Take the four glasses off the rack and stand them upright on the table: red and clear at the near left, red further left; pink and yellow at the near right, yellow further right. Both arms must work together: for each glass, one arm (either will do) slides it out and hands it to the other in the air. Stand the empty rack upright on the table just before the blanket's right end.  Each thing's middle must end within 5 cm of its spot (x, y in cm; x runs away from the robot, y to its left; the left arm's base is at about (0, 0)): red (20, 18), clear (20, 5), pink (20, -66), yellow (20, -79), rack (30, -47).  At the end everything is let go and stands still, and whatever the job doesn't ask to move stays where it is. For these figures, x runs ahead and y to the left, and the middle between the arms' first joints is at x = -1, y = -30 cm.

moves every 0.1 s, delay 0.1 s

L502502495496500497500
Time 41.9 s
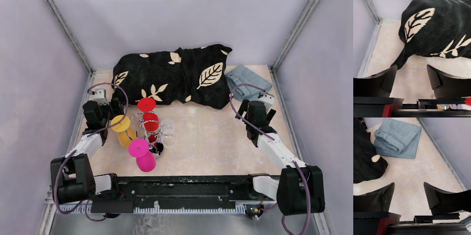C560 R586711373533554577590508456089 L416705386502535594599488502088

L504504491492501494500
L505488489490500493500
L506466491492500492500
L509441492495500494500
L514432489495501496500
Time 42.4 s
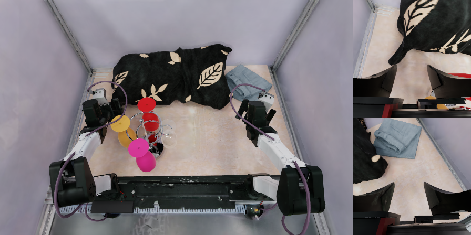C560 R586711373533554577590508456089 L418701383504544590599484504088

L521441478491502499500
L526450469487503501500
L531460458484504504500
L529463451483503506500
L527467444483504509500
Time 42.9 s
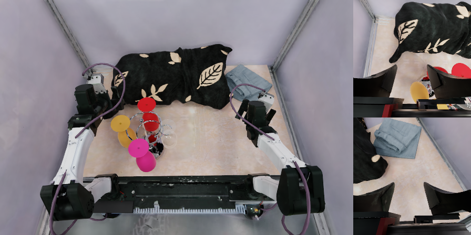C560 R586711373533554577590508456089 L427678375508551585599486499088

L525471439483505510500
L521479439483506510500
L517485440484506510500
L512493448486505508500
L509498455487504506500
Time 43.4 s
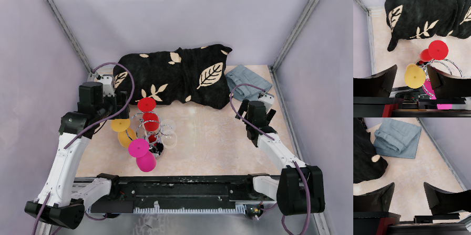C560 R586711373533554577590508456089 L438668356511565575599497488088

L504499468491502504500
L502498478494501503500
L500495487
L499493493
L499490496
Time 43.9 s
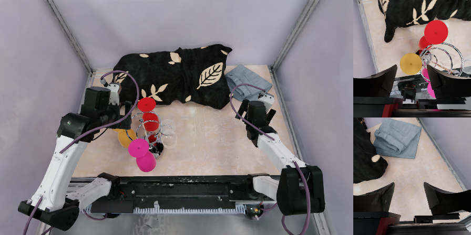C560 R586711373533554577590508456089 L439671347511573567599500484088

L499490498
L499490499
L500489499503499499500
L500491499
L500494499
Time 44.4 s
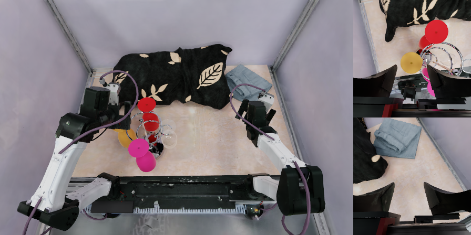C560 R586711373533554577590508456089 L439669347510572568599500485088

L500498499
hold
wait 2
R495499499500499503500 L500506508501500499500
R490498497500498506500 L500511515503500499500
R483492497502497510500 L499524514502500499500
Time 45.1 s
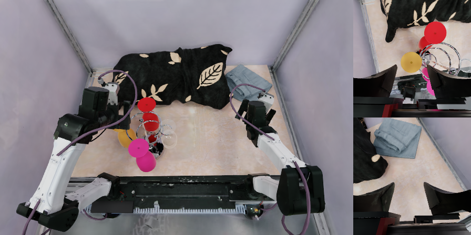C560 R585711373532555577590508457089 L439668347510571569599500486088

R477484497504496513500 L500536511501501500500
R474475499507496515500 L499535506500501500500
R473470500508496517500 L500528505
R474467501508496517500 L500516506
R475464502509496518500 L500510507502502500500
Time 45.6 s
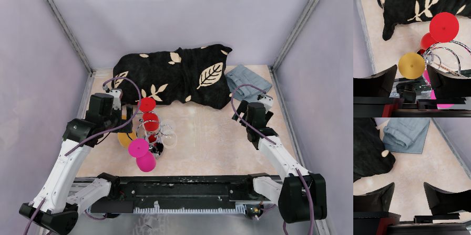C560 R578709371521557580589523461089 L439680348509573568599500487088

R475461502509496518500 L500506507
R475461502509496518500 L500505506
R476460501509496518500 L500506505
R476460500508496519500 L500506505
R477460499508496519500 L500506505
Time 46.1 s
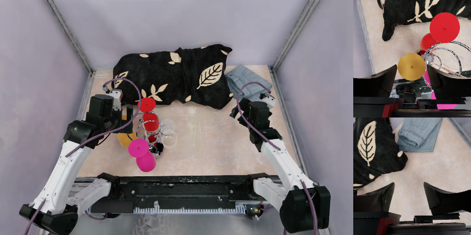C560 R570700370507553584584542467089 L439679348509572569599500487088

R477459499508496519500 L500506504
R478458498508495518500 L501505503500501500474
R478458497508495518500 L501503502500501500474
R478456496508495518500 L501501501500500500480
R479456495508495519500 L500501500500500500487
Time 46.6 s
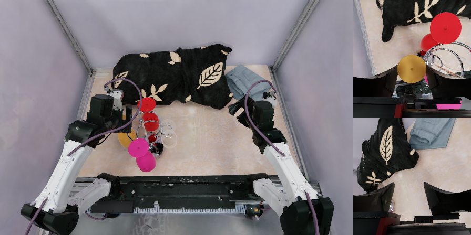C560 R563691369494548587576559473089 L439681349510572569599500485076

R479455494507495519500 L499498497498500500486
R478455493507494519500 L499496494497501500486
R479454493507494518500 L499487493497504500490
R479454492507494518500 L499477491498506500490
R479454490507493518500 L487472493501504500490
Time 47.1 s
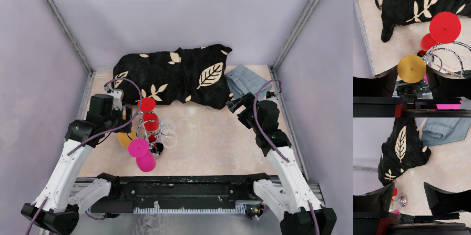C560 R557682366481541589564574479089 L439680349511573567599500483076

R479454489507493518500 L477472494503502499490
R479453489506492518500 L464475507506494498490
R479452488506492518500 L461474518509489496490
R479452488506492518500 L474475542512486492490
R479453486506492518500 L486475564515484488490
